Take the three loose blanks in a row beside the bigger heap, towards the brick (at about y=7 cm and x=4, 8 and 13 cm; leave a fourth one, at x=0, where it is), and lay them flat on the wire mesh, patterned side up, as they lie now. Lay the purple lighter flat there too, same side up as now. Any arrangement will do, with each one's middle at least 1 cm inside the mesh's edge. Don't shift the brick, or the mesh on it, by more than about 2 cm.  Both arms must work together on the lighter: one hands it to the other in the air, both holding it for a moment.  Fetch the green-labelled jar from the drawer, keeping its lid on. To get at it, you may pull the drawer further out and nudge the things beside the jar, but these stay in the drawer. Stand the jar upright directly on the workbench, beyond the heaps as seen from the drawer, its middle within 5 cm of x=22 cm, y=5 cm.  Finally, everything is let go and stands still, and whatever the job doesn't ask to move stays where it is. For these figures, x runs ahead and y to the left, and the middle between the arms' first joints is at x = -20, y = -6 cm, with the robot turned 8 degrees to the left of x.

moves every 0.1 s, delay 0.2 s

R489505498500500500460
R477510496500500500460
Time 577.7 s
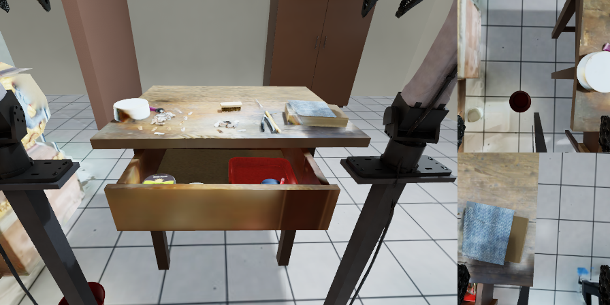C530 R600499429495589546600501508094 L380500417499590545600499504094

R467514494501500500463
R464511493504502500483
R465508493506505500491
R479502498507506500500
R479503500506507500500
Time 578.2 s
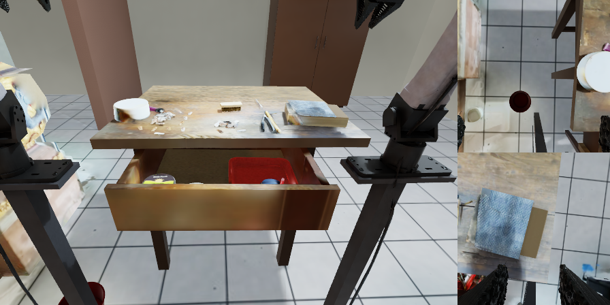C530 R586507425492591541599502514039 L380500417499590545600499504094

R476505500506507500500
R467509497506506500500
R477505498506506500500
R480503500507508501500
R476504500507508501500
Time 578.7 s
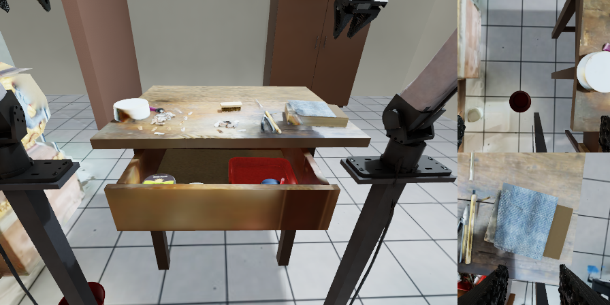C530 R572513422493591541599501516039 L380500417499590545600499504094

R468508498507506501500
R477505500506506501500
R478506502506508501500
R474509502505508501500
R465515499504506500500
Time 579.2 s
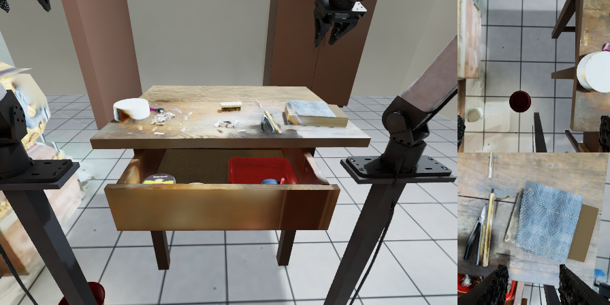C530 R561516420494589545599500513039 L380500417499590545600499504094

R475512502503506500500
R476511503504507501500
R473511502505507501500
R464515499505505500500
R473513500504505500500
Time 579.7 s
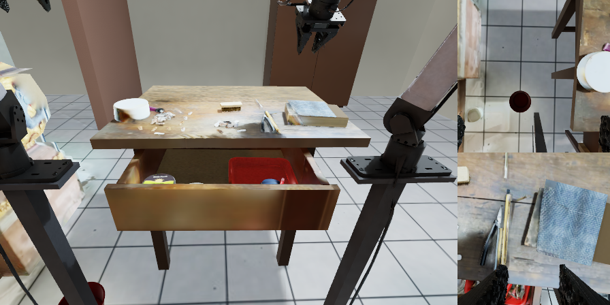C530 R549521418494589546599500513039 L380500417499590545600499504094

R474512502504506500500
R472512501505506501500
R464514499505504501500
R472509501505504501500
R472507503505505502500
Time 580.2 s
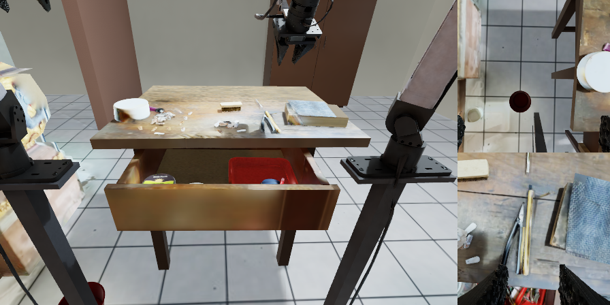C530 R536529415495589546599498513039 L380500417499590545600499504094

R468505503505505502500
R460507500506504502500
R468502502506503503500
R469502502506504503500
R466502503506504503500
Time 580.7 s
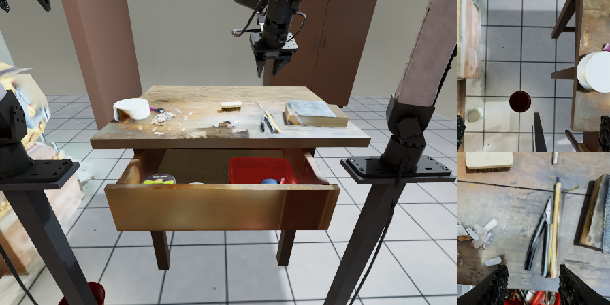C530 R523536413497589546599497513039 L380500417499590545600499504094

R457507500506504503500
R468506500505503502500
R469505500505503502500
R467504501505504502500
R458507500506503502500
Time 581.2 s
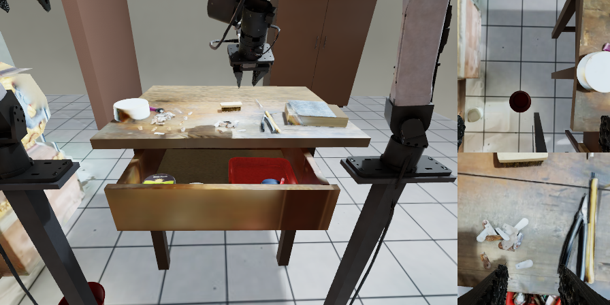C530 R512541411496588547599498512039 L380500417499590545600499504094

R469506499505503501500
R471507499505503501500
R468506500505503501500
R460509499505503501500
R472509498504502500500
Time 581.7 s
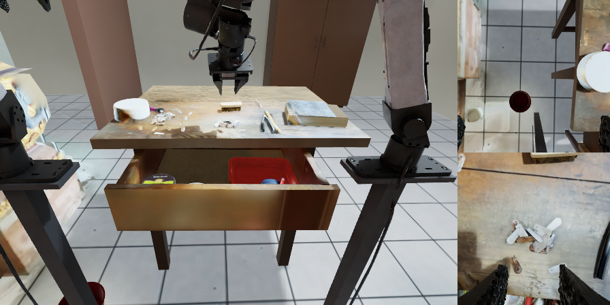C530 R498546410495587549599499512039 L380500417499590545600499504094

R475510497504502498500
R473509497504503499500
R464511497505503499500
R468517497504502497500
R475518499503502495500
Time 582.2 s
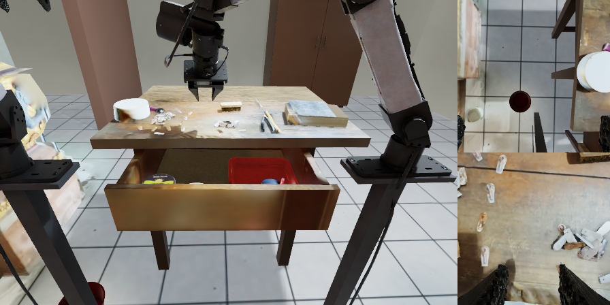C530 R481551408491586550599504512039 L380500417499590545600499504094

R484514502503502495500
R490510505503503495500
R494509505504502495500
R495508506504502495500
R501508504503502494500
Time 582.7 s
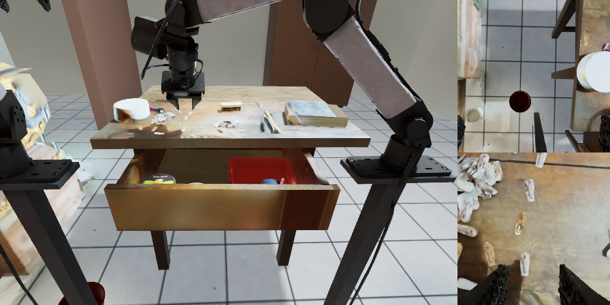C530 R470556409490586551599504512039 L380500417499590545600499504094

R502507505503502494500
R503506506503502494500
R502507507503502495500
R504507507503502495500
R505508507503502494500
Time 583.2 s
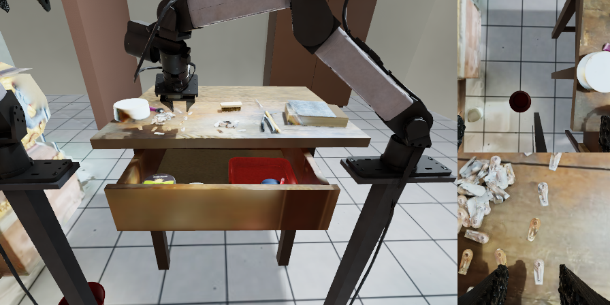C530 R467558409491586551599504512039 L380500417499590545600499504094

R503507508503501494500
R504506508503501495500
R507505506503501494500
R509504505503501494500
R509504505503501494500
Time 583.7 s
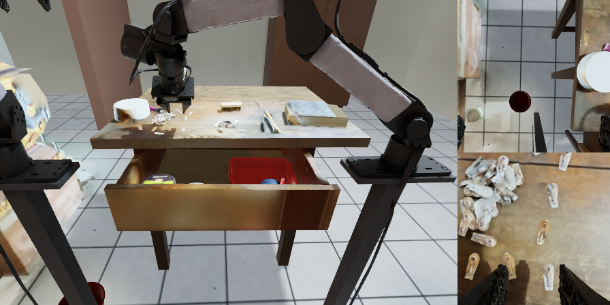C530 R465560410490586551599504512039 L380500417499590545600499504094

R509504505503501494500
R509504505503501494500
R509504505503501494500
R509504505503501494500
R509504505503501494500
R507504505502501495500
R505502504502501497500
R503500503
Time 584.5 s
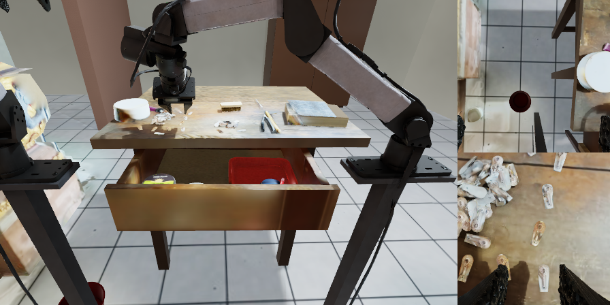C530 R466560410494585552599500511039 L380500417499590545600499504094

R502499502
R502499502
R502500501
R502500501
R502500501
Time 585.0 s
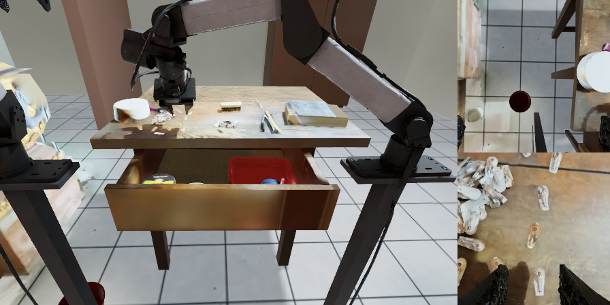C530 R467561411495585553599499511039 L380500417499590545600499504094

hold
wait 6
R500498501
R499497501
R499497501
R499497500
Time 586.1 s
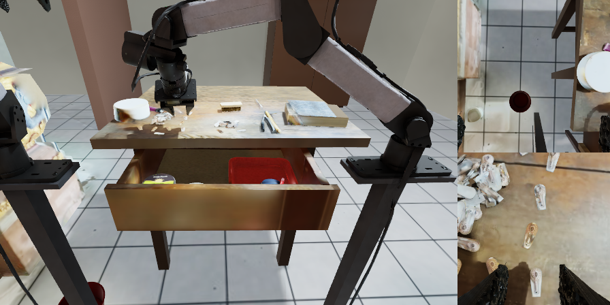C530 R468562411496585553599498511039 L380500417499590545600499504094

R499497500
R499500504
R500503508
R500507513
R500510517
R495510516500499503500
R492510513500498504500
R489504507500498504500
R489508502500497503500
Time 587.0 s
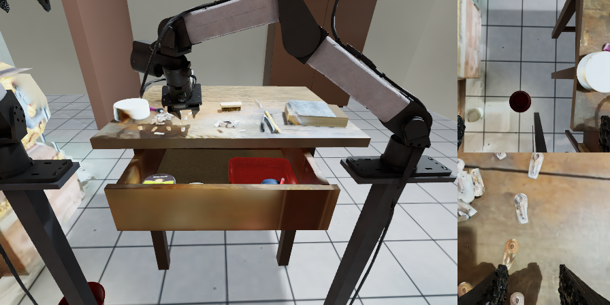C530 R471566417499585553600495508039 L380500417499590545600499504094

R489509500500498503500
R489511500500498503500
R491514500499498502500
R492517500
R493518500
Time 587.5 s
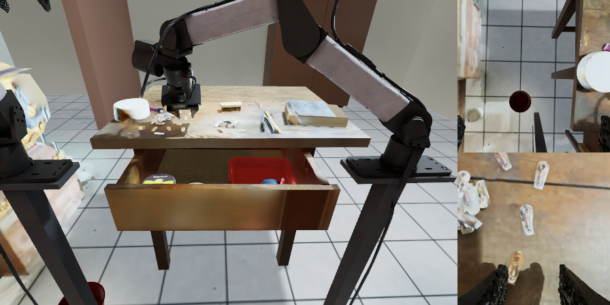C530 R469567418497584554600498509039 L380500417499590545600499504094

R493519500
R494519500
R494516500
R494514499
R494512499
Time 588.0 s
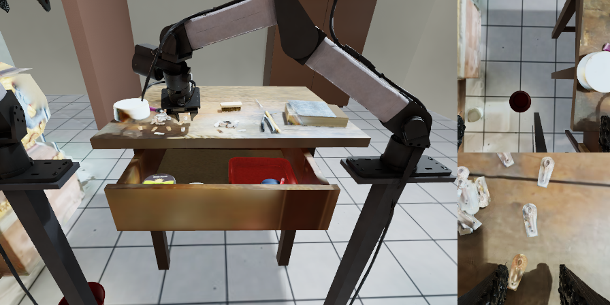C530 R469569419497584554600497509039 L380500417499590545600499504094

R494512499
R494512499
R494512499
R494511499
R494511499
R494510499
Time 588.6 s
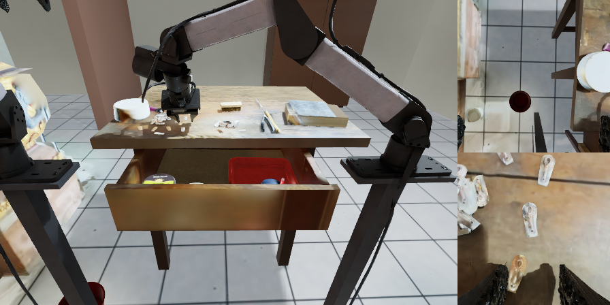C530 R469570419497584554600497509039 L380500417499590545600499504094

R494510499
R494510499
R494510499
R495509499
R496506498
R497506498
R497506498
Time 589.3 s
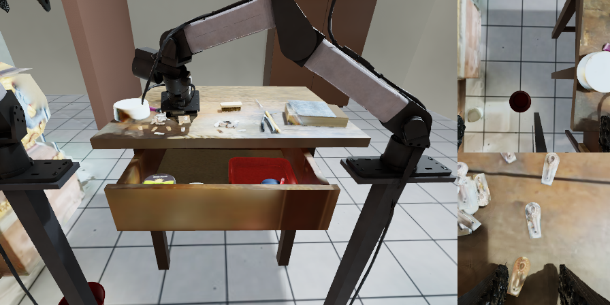C530 R468571419497584554599498510039 L380500417499590545600499504094

R497506498
R497506498
R498506498
R498506498
R497506498
R498506498
R498506498
R498502498
R497498498
R497491498
R496484498
R496479497
R498478497
R501486496
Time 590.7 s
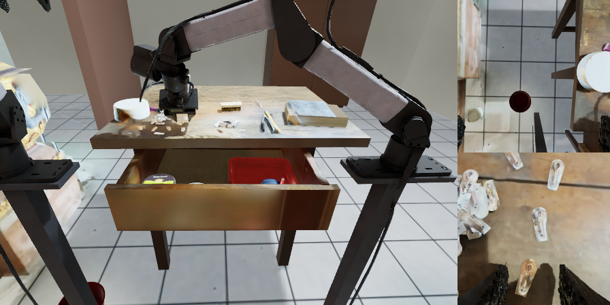C530 R466567419495584555599500510039 L380500417499590545600499504094

R503496494498499497500
R503507494498499497500
R501512494498499498500
R500515494
R500517493
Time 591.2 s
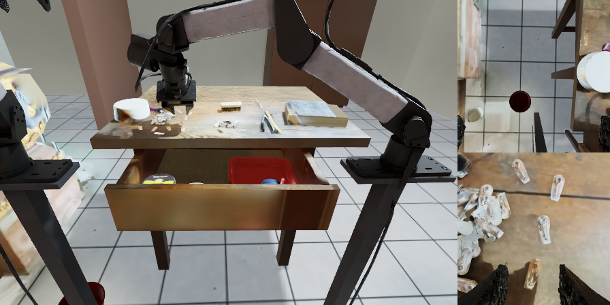C530 R466564419495584554599500510039 L380500417499590545600499504094

R496514494
R494512495
R494512495
R495512494
R495512494
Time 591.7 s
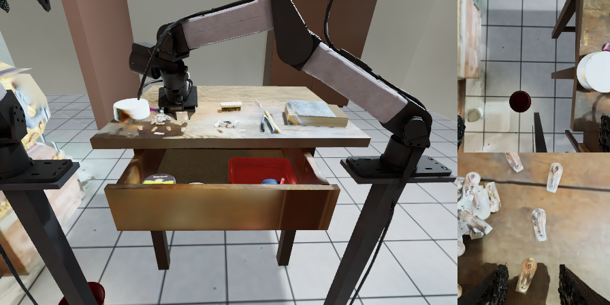C530 R467569419496584554599498510039 L380500417499590545600499504094

R494512494
R495510494
R496508494
R496506494
R497506494
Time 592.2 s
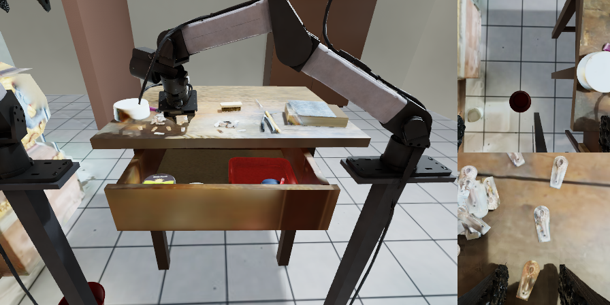C530 R467571419496584554599498510039 L380500417499590545600499504094

R497506495
R497506495
R497506494
R497506494
R497506494
R497506494
R497506494
R497506494
R498506495
R498506495
R498507495
R498507495
R498507495
R498507495
R498507495
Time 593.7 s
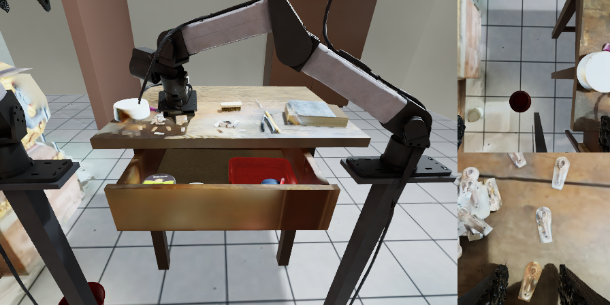C530 R466571420496584554599498510039 L380500417499590545600499504094

R498507495498500500495
R498507495498500500495
R499507495498500500492
R499507495498500499492
R500506495498500499492
R500506494498500499492
R500506495498500499492
